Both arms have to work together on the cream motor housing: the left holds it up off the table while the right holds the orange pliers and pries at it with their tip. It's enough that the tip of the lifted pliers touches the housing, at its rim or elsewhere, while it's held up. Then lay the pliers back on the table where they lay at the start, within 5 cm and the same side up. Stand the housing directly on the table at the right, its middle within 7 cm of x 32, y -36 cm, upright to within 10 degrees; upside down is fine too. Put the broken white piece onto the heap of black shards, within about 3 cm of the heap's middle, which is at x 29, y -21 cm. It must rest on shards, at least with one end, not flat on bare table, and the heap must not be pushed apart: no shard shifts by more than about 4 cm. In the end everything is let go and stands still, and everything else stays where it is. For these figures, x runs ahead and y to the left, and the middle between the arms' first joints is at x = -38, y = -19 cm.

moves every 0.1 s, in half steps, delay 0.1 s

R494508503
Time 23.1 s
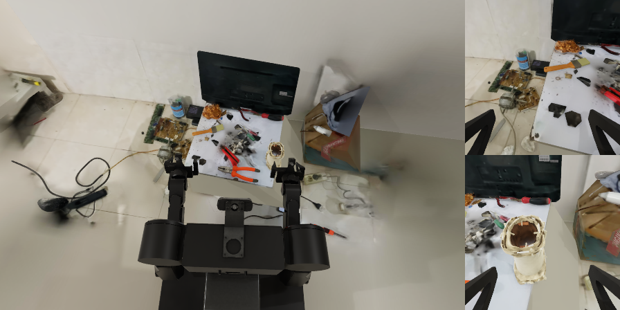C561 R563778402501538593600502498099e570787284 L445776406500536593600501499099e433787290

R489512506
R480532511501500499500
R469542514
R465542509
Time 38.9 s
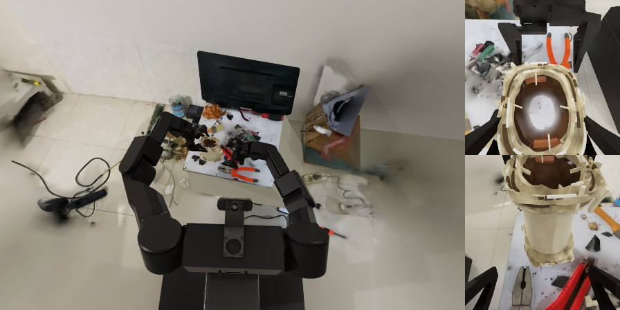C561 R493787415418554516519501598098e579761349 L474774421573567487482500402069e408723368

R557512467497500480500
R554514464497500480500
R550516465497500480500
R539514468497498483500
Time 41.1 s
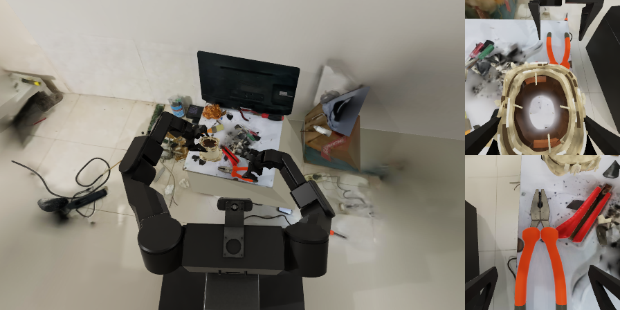C561 R516795403440579512520500598098e594761340 L474774421573567487483500402069e408723368

hold
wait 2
R497512500
R496524499
R496540499499502499500
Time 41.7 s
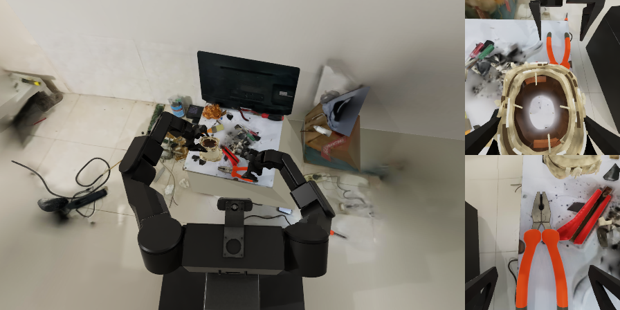C561 R515796402439578513520499598098e594762339 L474774421573567487483500402069e408723368

R494546497
R489542497
R489524500
R493520501
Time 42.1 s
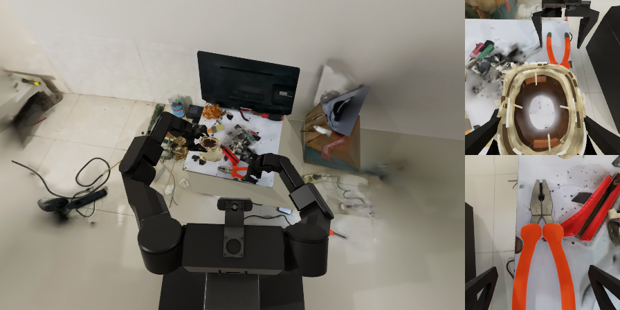C561 R515803402439578513521501598098e593763338 L474774421573567487483500402069e408723368

R494520503
R493524501
R492522500
R492520500
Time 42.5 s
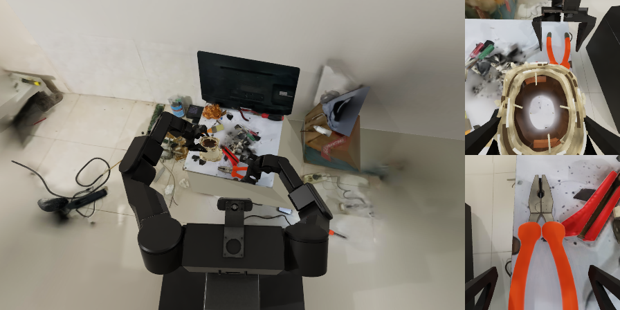C561 R515805402439578513521500598098e592764338 L474774421573567487483500402069e408723368

R494520500
R492520500
R494514500
R493510499
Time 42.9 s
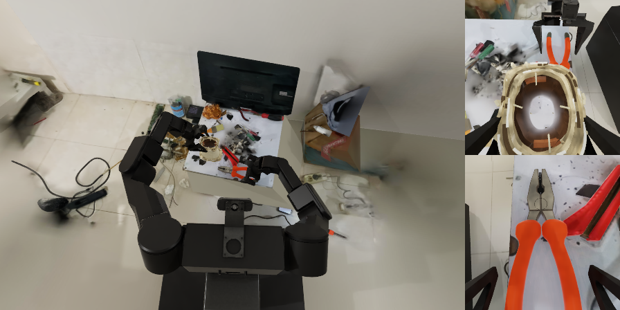C561 R515808402439578513522500598098e592764338 L474774421573567487483500402069e408723368

R494506500
R494506500
R496506501
R494506500500500497460
R496502501500502500460
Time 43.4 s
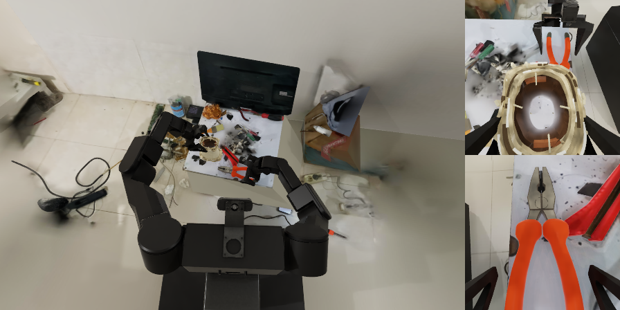C561 R514808402440579513521500598084e591765338 L474774421573567487483500402069e408723368

R497500500500500500460
R500500500501500499460
R500500503500500500460
R500500500500500500460
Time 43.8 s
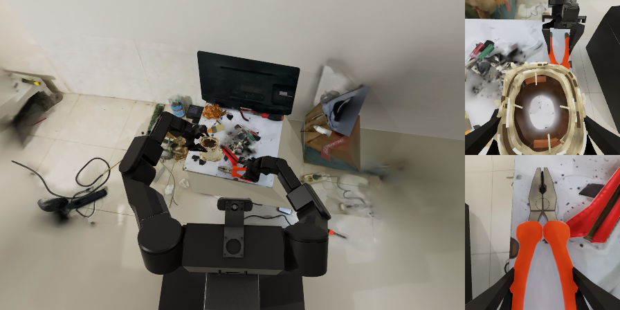C561 R514809402440579513521500598054e591765338 L474774421573567487483500402069e408723368

R500500503500502500460
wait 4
R500490500
R501480499
R504456501
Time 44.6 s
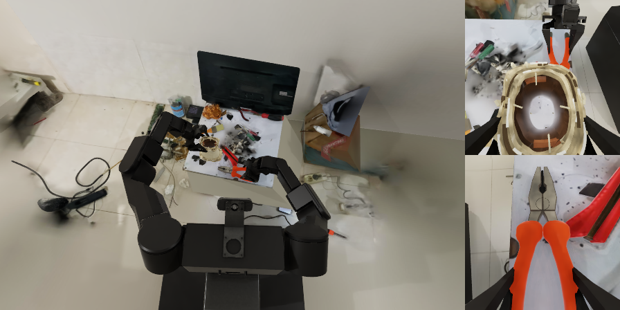C561 R514809402441580512522501598054e591765338 L474774421573567487483500402069e408723368

R508436506
R514416526507500504490
R524404544508500503490
R526396564510502504490
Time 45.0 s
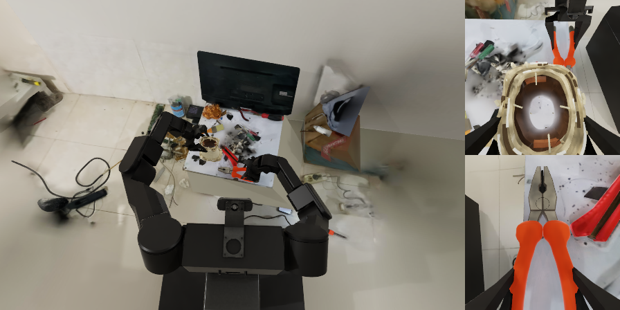C561 R515801401442581508520505598054e592762340 L474774421573567487483500402069e408723368

R525398568511502506490
R511428554507502504490
R501452541504504501490
R490470527
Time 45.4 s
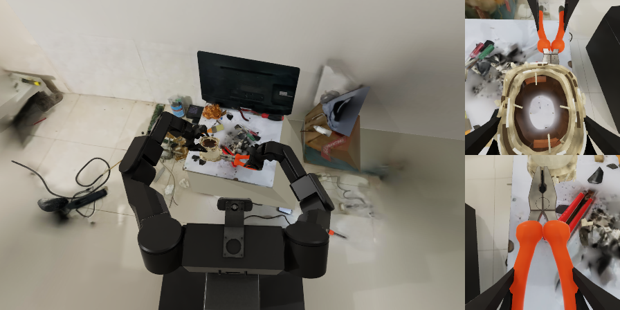C561 R518790410442581511522502598054e593757346 L474774421573567487483500402069e408723368

R479474518504500504490
R476474515506498506490
R473470515506498506490
R474468514507498504490 L504498499
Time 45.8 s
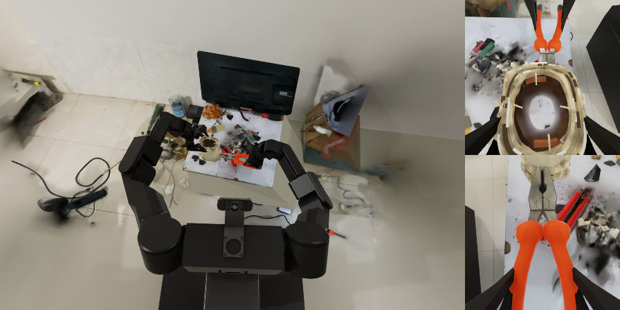C561 R517790411442581511522503597054e592757347 L473774422573568488483500401069e407723368

R473466515507498504490 L506498497
R470466515508498506490 L506498497
R472466514508496506490 L506498497
R476464512507496507490 L506498497
